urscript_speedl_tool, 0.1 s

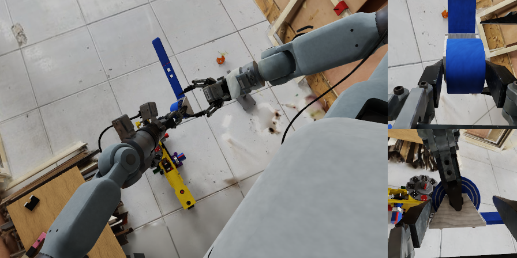R -26 888 375, -83 54 -15, -40 -38 83, 70. L -43 906 367, 46 56 69, 74 -67 5, 42. Camera 1181, 0 95 32, 100 0 0

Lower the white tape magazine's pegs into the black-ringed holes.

speedl(in_tool([-0.021, -0.038, -0.082, 0.12, 0.06, 0.12]), a=5) # right
rq_move(66) # right
speedl(in_tool([0.000, 0.000, 0.000, 0.00, 0.00, 0.00]), a=5) # left
rq_move(255) # left
